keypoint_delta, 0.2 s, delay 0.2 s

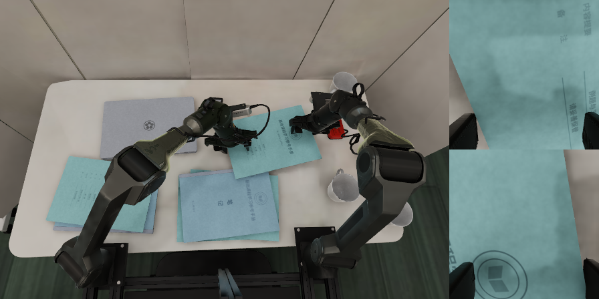R 308 796 408, -16 98 14, 99 15 5, 67. L 82 817 348, 32 95 -6, 95 -32 4, 68. Camera 864, 5 92 39, 100 -5 0

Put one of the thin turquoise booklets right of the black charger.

R514527531497499467487504465 L518494552515485516530499521
